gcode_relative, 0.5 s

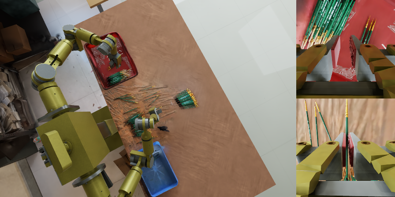R 480 -50 97, 20 14 -97, -9 -98 -16, 4. L 364 408 109, -19 -8 -98, -42 91 1, 16. Camera 426 -26 1287, 4 7 -100, 89 -46 0

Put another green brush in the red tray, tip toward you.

T1 G91 G1 X-15.3 Y-23.9 Z7.8 A3.3 B5.1 C-7.6 S0.0
T2 G91 G1 X10.0 Y-19.9 Z1.6 A0.0 B0.1 C9.0 S18.3
